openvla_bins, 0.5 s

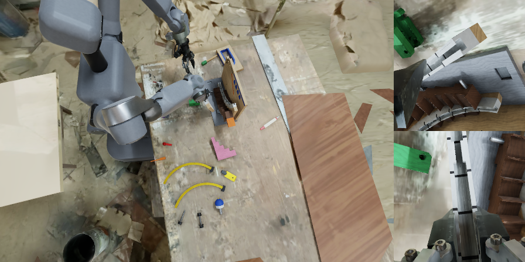R 48 -190 1036, 21 0 98, 83 -53 -18, 18. L -32 -379 1104, 24 64 73, 33 -76 56, 81. Camera 1088, 1 -26 -96

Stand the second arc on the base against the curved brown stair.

155 148 114 104 111 164 0 155 157 148 105 142 90 231
